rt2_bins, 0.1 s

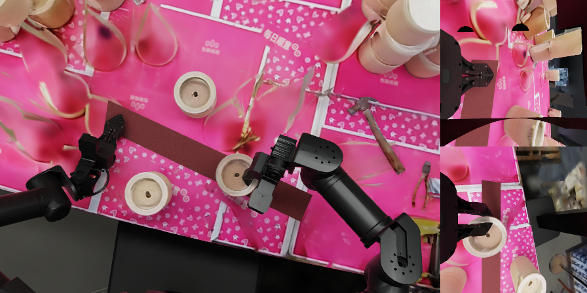R 329 -172 128, -30 8 -95, 27 96 0, 20. L 450 265 20, 78 -10 -61, -12 -99 1, 0. Camera 364 -69 1352, 4 1 -100, 17 -99 0

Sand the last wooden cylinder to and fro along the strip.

0 128 129 126 129 128 127 255 128 128 128 128 128 128 255
